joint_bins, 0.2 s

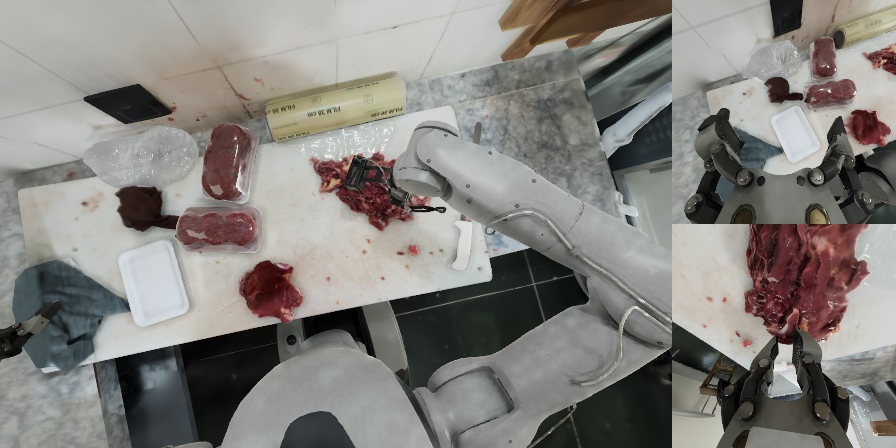R joints 51 -43 -46 -102 19 -15 74, 400 -264 116, -1 1 -100, 84 -54 -1, 19. L joints 110 -30 -161 -118 -7 -17 -80, 359 444 312, 78 -30 -55, -37 -93 -2, 121. Camera 311 -92 782, 7 -2 -100, -25 -97 0

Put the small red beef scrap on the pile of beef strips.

132 124 119 131 130 123 123 0 128 128 128 128 128 128 128 255
